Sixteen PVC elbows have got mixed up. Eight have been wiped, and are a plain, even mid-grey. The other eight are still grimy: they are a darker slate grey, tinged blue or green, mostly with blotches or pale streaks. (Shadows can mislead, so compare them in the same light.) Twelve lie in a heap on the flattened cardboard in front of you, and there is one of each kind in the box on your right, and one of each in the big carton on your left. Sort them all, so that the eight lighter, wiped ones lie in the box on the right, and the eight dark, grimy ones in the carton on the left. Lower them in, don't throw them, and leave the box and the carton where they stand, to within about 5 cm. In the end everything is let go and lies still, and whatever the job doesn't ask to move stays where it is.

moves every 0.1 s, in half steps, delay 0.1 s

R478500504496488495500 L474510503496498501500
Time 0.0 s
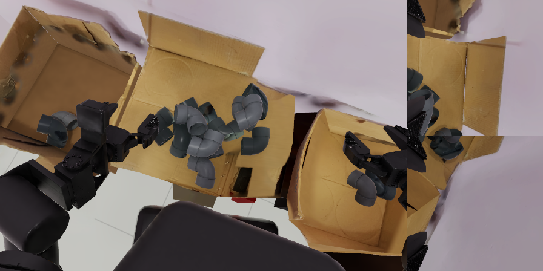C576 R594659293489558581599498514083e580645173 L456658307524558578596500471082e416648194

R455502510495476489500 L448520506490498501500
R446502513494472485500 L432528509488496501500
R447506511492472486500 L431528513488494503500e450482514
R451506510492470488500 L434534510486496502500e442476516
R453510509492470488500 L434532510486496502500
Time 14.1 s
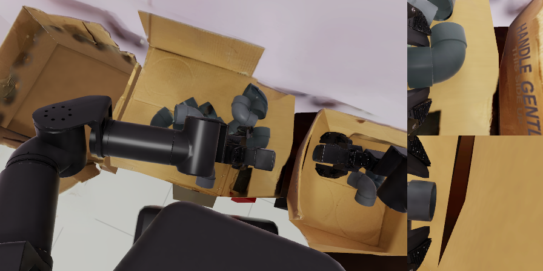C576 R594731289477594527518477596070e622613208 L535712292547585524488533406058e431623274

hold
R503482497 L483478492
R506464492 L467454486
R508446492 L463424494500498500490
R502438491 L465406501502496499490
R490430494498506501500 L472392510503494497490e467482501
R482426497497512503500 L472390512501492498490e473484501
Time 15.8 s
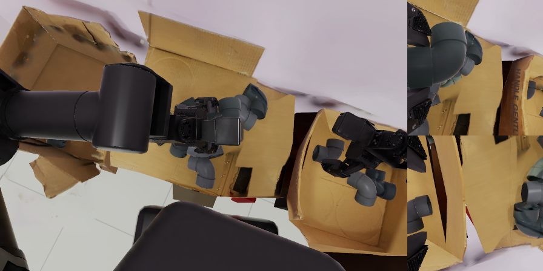C576 R584689286478594525549488587082e629592205 L507666296544585530501533405058e406604274

R456460512499514504500 L439498534502494499490e438454470
R457468510499514502500 L434504533500494500490
R456468514499514504500 L436508532502492499490
R456474514499514504500 L438512532502492501490
R454476515499514504500 L438514530501494502490
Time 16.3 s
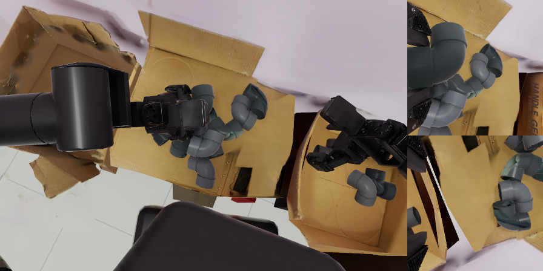C576 R571680288478594525562493578082e625604212 L489667306542585533507533406058e390595265

R452480513497514505500 L438516532500494500490
R454484515499516504500e478514550 L437518534502492499490
R462488519499516504500 L438520532500492500490
R461492517497516503500 L440522529500492500490
R456496514497516503500e480504541 L438524532501492502490
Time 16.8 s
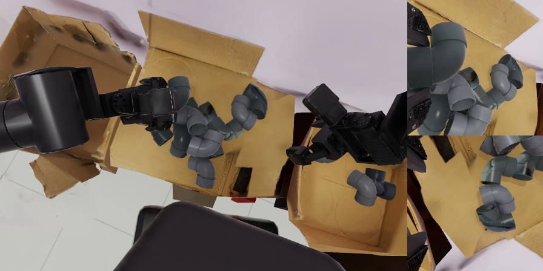C576 R559676290477594526571498570082e619612223 L475670312540585535511533406058e381592255

R459500516497516503500 L438526530500492500490
R458504512497514503500 L440526529500492500490
R455504508497514503500 L437528528501492502490
R454502507495514504500e493484529 L440526529500494500490
R452502507495514504500e493484529 L440526529500494500490
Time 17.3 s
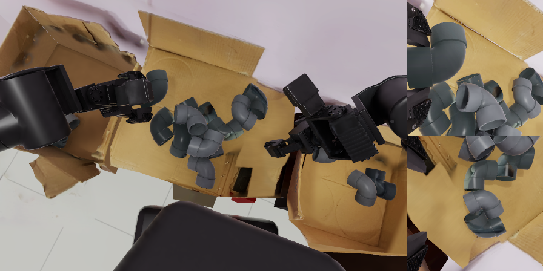C576 R546675293477594526581503559082e614613232 L459677321538584538517534408058e376591247

R457502508497514503500 L438528530501492502490
R452502507497512505500 L440528529500492500490
R452502507497514503500 L440528529500492500490
R452502507497514503500 L438530530500492500490
R452502505495512505500 L442530529498494501490
